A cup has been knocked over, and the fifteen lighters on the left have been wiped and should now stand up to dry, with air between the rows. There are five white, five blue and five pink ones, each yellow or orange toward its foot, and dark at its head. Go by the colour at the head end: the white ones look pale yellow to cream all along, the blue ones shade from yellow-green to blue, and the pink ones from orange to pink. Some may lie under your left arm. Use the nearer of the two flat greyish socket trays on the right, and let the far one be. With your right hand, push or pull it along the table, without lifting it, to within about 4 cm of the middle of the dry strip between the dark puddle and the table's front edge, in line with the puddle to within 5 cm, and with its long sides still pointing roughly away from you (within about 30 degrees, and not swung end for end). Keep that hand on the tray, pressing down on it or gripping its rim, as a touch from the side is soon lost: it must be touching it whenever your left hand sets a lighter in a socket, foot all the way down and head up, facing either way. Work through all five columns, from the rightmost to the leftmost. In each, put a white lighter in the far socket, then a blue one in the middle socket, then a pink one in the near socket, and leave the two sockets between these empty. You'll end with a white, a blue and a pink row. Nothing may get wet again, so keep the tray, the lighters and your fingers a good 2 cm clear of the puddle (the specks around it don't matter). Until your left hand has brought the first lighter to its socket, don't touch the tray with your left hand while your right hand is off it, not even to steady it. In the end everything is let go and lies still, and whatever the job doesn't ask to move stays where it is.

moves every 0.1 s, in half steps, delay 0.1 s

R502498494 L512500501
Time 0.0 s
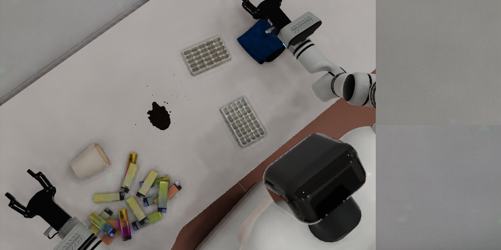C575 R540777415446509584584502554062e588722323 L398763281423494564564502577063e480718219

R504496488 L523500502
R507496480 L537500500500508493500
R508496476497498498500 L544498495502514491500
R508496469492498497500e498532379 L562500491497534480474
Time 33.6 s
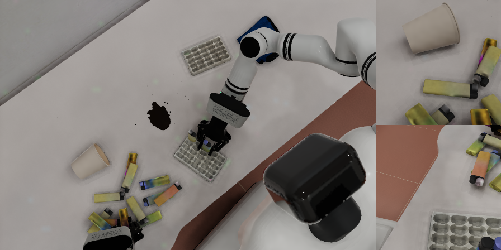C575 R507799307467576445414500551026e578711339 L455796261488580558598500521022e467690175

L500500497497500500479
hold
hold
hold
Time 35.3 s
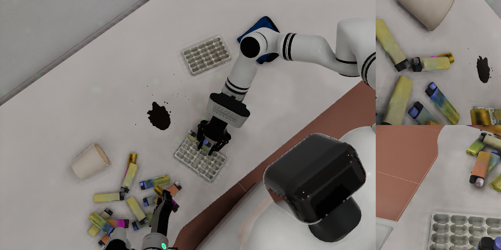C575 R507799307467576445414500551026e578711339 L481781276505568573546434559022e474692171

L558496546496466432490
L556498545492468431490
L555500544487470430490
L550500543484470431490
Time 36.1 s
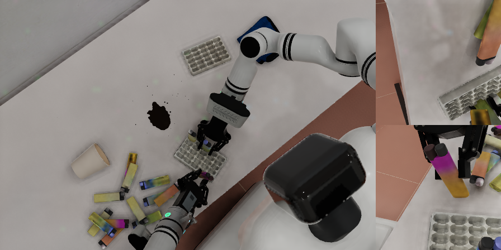C575 R507799307467576445414500551026e578711339 L505784290538562568436465568022e453692204

L548512539479486454490
L552520534478488459490
L548522533489496474490
L538522529499502492490
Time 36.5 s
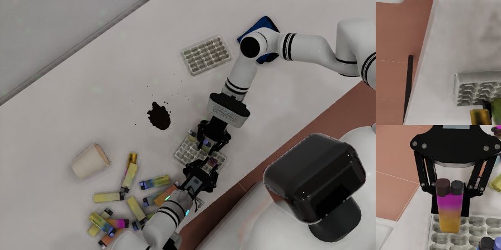C575 R507799307467576445414500551026e578711339 L512787298548559565421498561022e453696215

L522512517
L515500506
L506500502
L503500502
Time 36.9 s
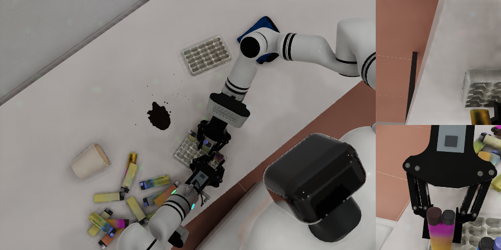C575 R507799307467576445414500551026e578711339 L515789300550558564421500562022e456699218

hold
L504498501
L504498501
hold
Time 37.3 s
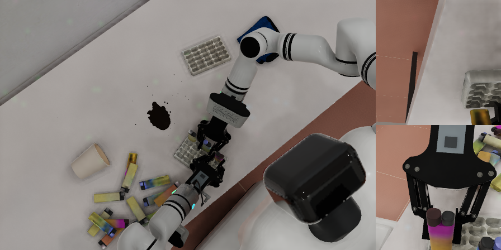C575 R507799307467576445414500551026e578711339 L515789300550558564421500562022e456699218

hold
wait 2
R502502501 L502502501497498500490
R503504502 L505506504496496502490
R503504502 L508508503
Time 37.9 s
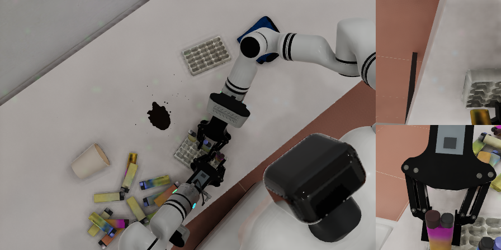C575 R507799307467576445414500551026e578711339 L516789301550559564421500561022e456699218

R503504502 L506510502
R503504502 L500510503
R503504502 L499508502
R503504502 L500506503
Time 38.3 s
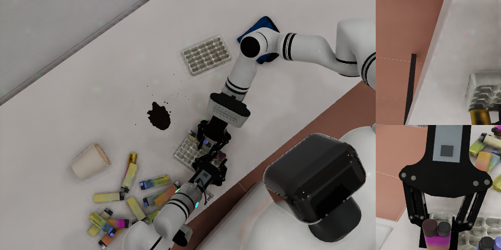C575 R507799307467576444414500551026e578711339 L517791301549559564420500561022e457701218

R503504502 L499506502e508508493
R503504502 L500508500e507510490
R503504502 L500510497
R503504502 L497510500
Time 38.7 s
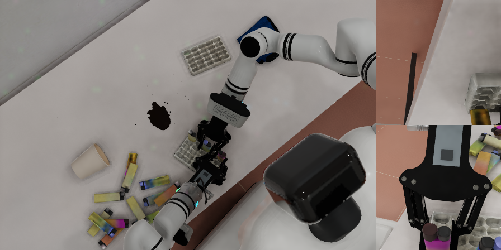C575 R507799307467576444414500551026e578711339 L517792302549559564420500561022e458702218

R503504502 L497512500
R503504502 L499512502
R503504502 L499512502
R502502501 L499506502
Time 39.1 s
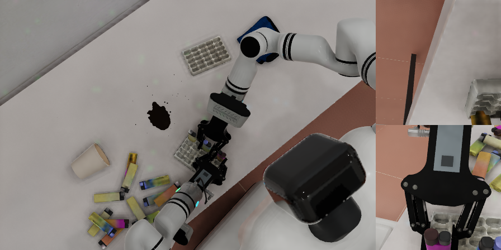C575 R507799307467576444414500551026e578711339 L517794302549559564420500560022e459703218

R500500500 L500500500
hold
hold
hold
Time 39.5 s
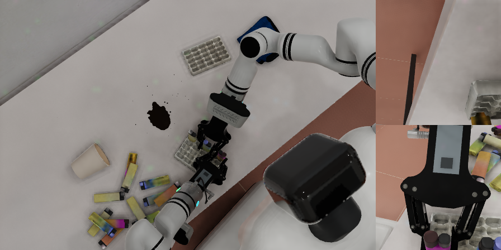C575 R507799307467576445414500551026e578711339 L517794302549559564420500560022e459703219

hold
R502502501 L497500500499500502514
R503504502 L497500500500500500510
R503504502 L497500500500500500507
R502504501
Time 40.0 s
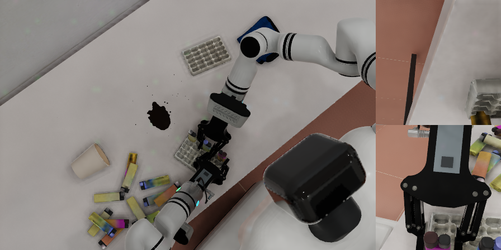C575 R507799307467576445414500551026e578711339 L517794302549559564420500561031e459703218

R502504501 L482482484
R503504502 L464464471
R503502502 L431464458506512519500
R502502501 L413464453514524535500e457432458
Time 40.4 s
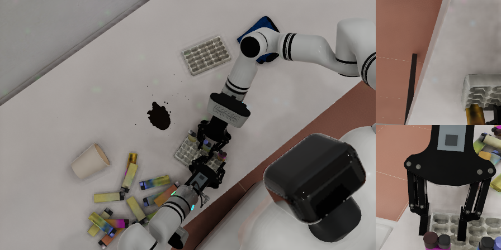C575 R507799307467576444414500551026e578711339 L513789298549560563422498562031e455698215

R502504501 L410474460517536550500
R503504502 L419482464520546560500
R502502501 L426486472520552560500
R500500500 L428490476517554560500
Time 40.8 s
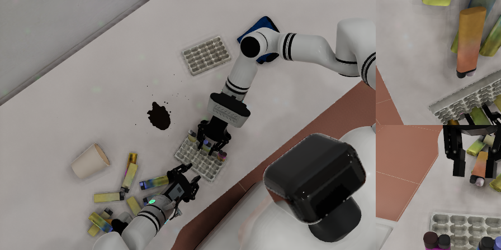C575 R507799307467576444414500551026e578711339 L497784290543568559451464579031e448685211

L431490478516556559500
L433490480518558556500
L430494480516560555506e490452507
L432496477510560553506
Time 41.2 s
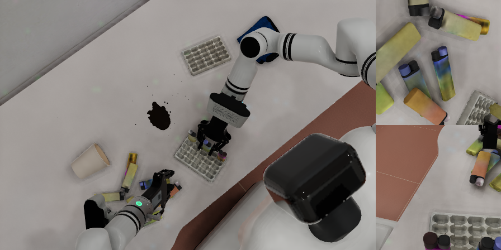C575 R507799307467576445414500551026e578711339 L485782286536577552500444583031e444675212

L434496481510564553500
L437496480512568551500
L439500482507568548500
L439502482505566546500
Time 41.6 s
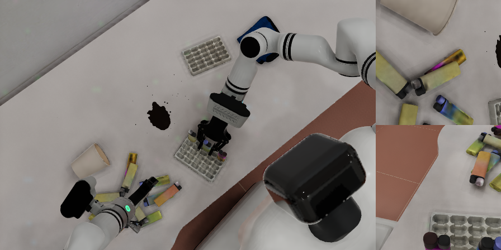C575 R507799307467576445414500551026e578711339 L471782281527586543563451560036e443666215

L444502485504570545500
L448504483500570543500
L450506487500570540500
L454508488500568537500
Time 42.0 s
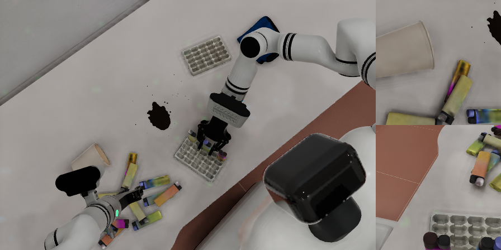C575 R507799307467576445414500551026e578711339 L459783277517593533596476517036e442662218

L463510490497558530500
L472512491495552524500
L478516493495538516500e501522498
L485520496497526510500e502530491
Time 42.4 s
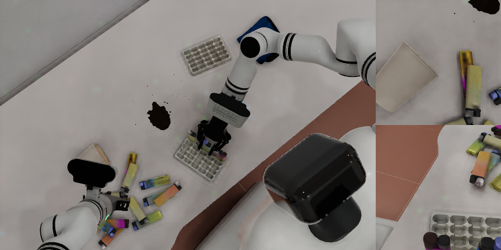C575 R507799307467576445414500551026e578711339 L451784276510596526597497476036e442662221

L495518486496514505500
L503508492
hold
hold
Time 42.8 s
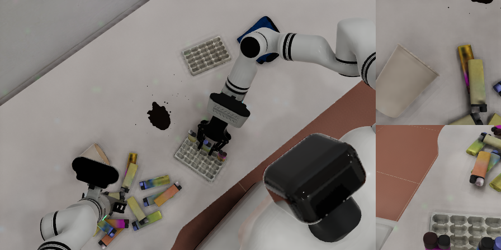C575 R507799307467576445414500551026e578711339 L450787275508597524595500468036e443666219

L510510517512500497500
L519518532523500492500
L520524523528496489500
L520526517531496486500e531592411
L517532508526494485500e546600419
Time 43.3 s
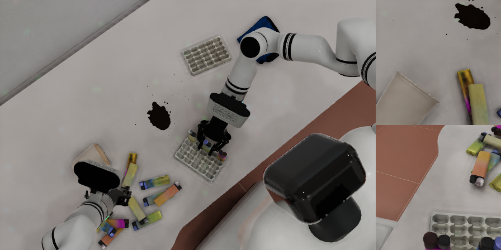C575 R507799307467576445414500551026e578711339 L452788283513590543594503465036e445676211

L524540498523494482500
L526540505514496488500
L527542508502494491500
L519528514
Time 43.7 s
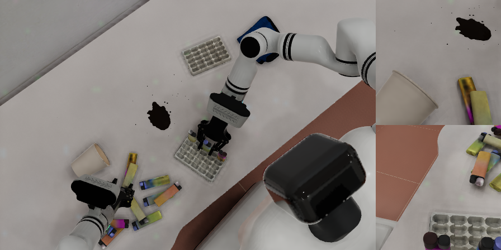C575 R507799307467576445414500551026e578711339 L454794284518582555595501468036e453691201

L509520512
L504510505501500498464
L503504502501500498464
L503502500500500500478
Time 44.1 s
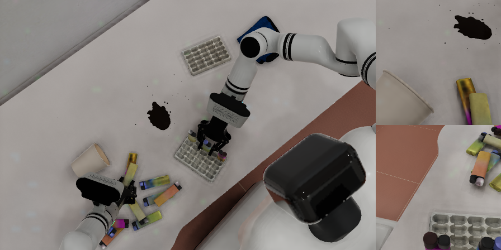C575 R507799307467576445414500551026e578711339 L456799287519581555595500468022e455696203

L503502500500500500479
L502502497500502500479
L502502497500500500479
hold
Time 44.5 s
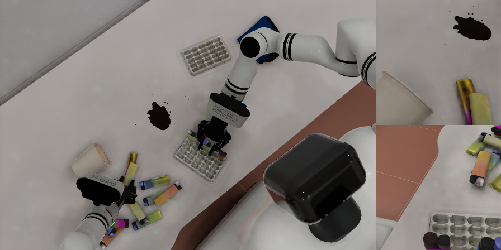C575 R507799307467576445414500551026e578711339 L456799287519581556595500468022e455696203

hold
hold
hold
L503480500
L507458500
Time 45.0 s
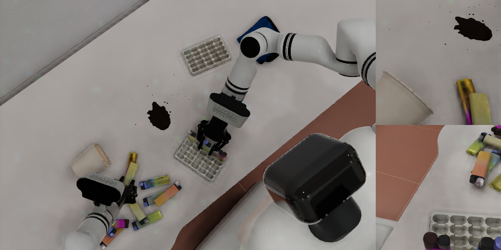C575 R507799307467576445414500551026e578711339 L457798286519581555595499468022e454695203

L508440516498484489490
L516434522495470476490
L522444527495456464490
L521458526492444454490
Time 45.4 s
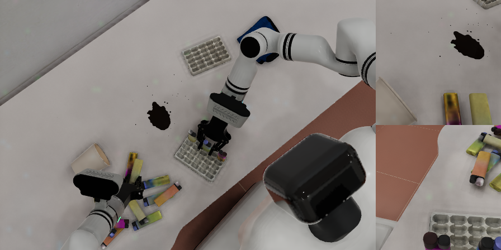C575 R507799307467576445414500551026e578711339 L462788288522580556598484485022e450687202

L524470521488440449490
L526472525490440447490
L528476526488442446490
L531478526485442444490e491488518
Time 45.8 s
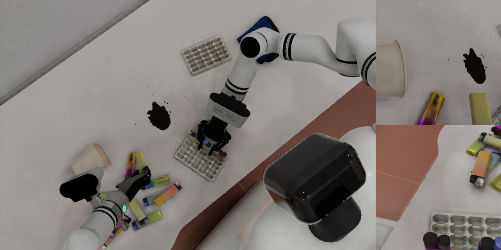C575 R507799307467576445414500551026e578711339 L468783292527576559580448530022e448684203

L531480528485444444490e490490523
L529480532485444444490
L530486530480444443490
L534488528479444442490
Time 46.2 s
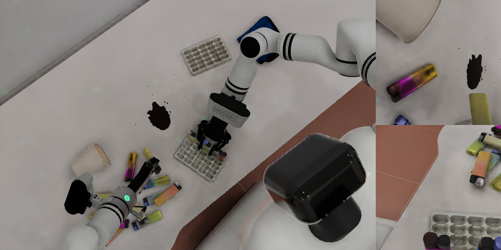C575 R507799307467576445414500551026e578711339 L476780295533571561531430564022e447683206

L533488532479446442490
L536492529480448440490
L534496531478450439490
L537500528474450438490
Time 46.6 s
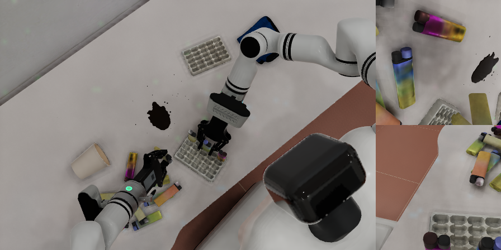C575 R507799307467576445414500551026e578711339 L483779300539566564472442577022e448685210

L536500532474452441490
L533502532474454441490
L532508531478462449490
L535510534482470457490
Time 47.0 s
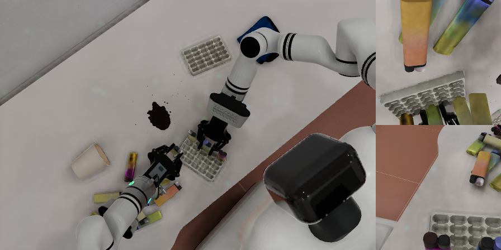C575 R507799307467576445414500551026e578711339 L489781305544561566428481566022e449689215

L533516532489480472490
L529522534495490484490
L519514522498496493490
L510500513e507510500
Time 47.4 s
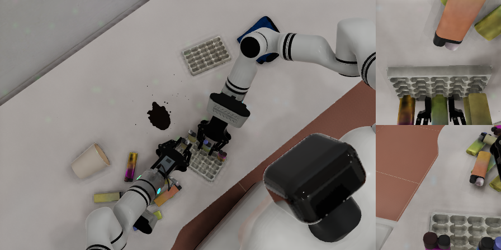C575 R507799307467576445414500551026e578711339 L495785310546558567418500557022e452694220

L502496507e504506495
hold
L499498504
L499496504
